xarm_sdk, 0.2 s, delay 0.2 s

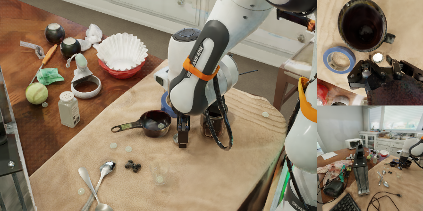R 366 -142 18, 0 1 -100, -34 94 1, 60. Camera 38 814 1084, 28 -67 -68, -92 -38 0
arm.set_servo_cartesian([366.0, -141.8, 17.9, 179.6, -0.1, -160.1])
arm.set_gripper_position(578)

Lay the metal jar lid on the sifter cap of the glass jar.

arm.set_servo_cartesian([371.5, -141.7, 12.5, 179.7, -0.2, -161.6])
arm.set_gripper_position(574)
